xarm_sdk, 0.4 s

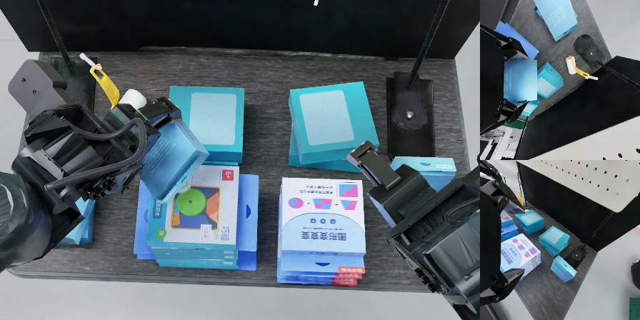R 463 -137 209, 64 20 -74, -51 -61 -61, 106. L 526 150 196, 51 -27 -82, 55 -63 55, 85. Camera 163 29 907, 42 1 -91, 2 -100 0
right.set_servo_cartesian([463.2, -137.2, 208.6, -140.6, -16.5, -53.3])
right.set_gripper_position(845)
left.set_servo_cartesian([525.7, 150.4, 196.3, 146.3, -9.9, 47.4])
left.set_gripper_position(675)

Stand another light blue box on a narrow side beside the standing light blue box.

right.set_servo_cartesian([452.9, -101.7, 239.9, -135.3, -2.0, -64.1])
right.set_gripper_position(850)
left.set_servo_cartesian([523.7, 85.7, 209.0, 138.8, 1.0, 59.9])
left.set_gripper_position(571)
